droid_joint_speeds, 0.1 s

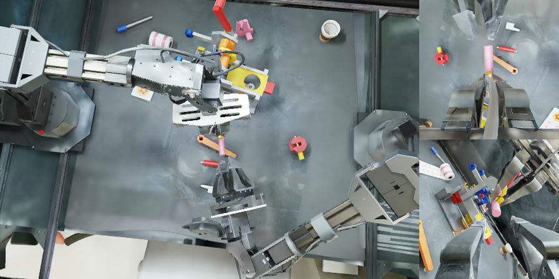R joints 39 38 -13 -80 108 60, -111 -12 211, 94 33 -3, 20 -50 84, 30. L joints -1 10 -9 -7 74 -99, -44 8 212, -12 -23 -96, -16 96 -21, 3. Camera -196 22 919, 19 1 -98, 9 -100 1

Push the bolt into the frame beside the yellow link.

[-0.01, 0.01, -0.01, 0.00, -0.01, -0.01, 0.51, 0.00, 0.00, 0.00, 0.00, 0.00, 0.00, 1.00]
